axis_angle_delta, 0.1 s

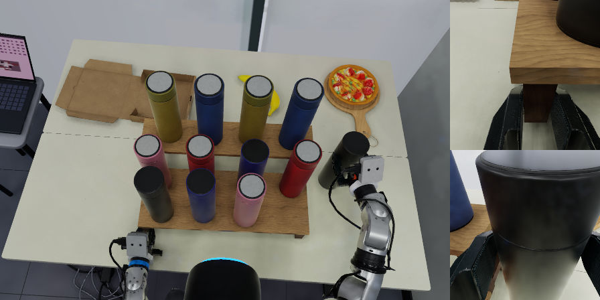R 407 -295 213, 97 19 -18, 19 -98 -2, 63. L 256 212 26, 96 0 -28, 0 -100 0, 20. Camera -10 11 1029, 45 0 -89, 4 -100 2

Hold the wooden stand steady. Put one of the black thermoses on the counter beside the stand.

right position: 2.0 -0.8 -2.2; rotation: -0.25 0.13 -0.96 4.0; gripper: 2.2
left rotation: -0.26 -0.97 -0.03 0.1; gripper: 0.0
